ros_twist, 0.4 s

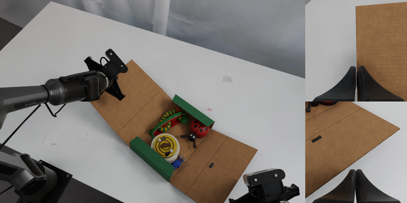R 228 -247 105, 52 29 -80, 58 -81 8, 0. L 377 260 121, 66 20 -73, -27 -84 -47, 3. Camera 26 -50 732, 45 20 -87, 41 -91 0

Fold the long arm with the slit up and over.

right_twist: {linear: {x: -0.006, y: 0.013, z: -0.094}, angular: {x: 0.10, y: 0.05, z: -0.03}}
right_gripper: {position: 0.000}
left_twist: {linear: {x: 0.000, y: 0.000, z: 0.000}, angular: {x: 0.00, y: 0.00, z: 0.00}}
left_gripper: {position: 0.000}
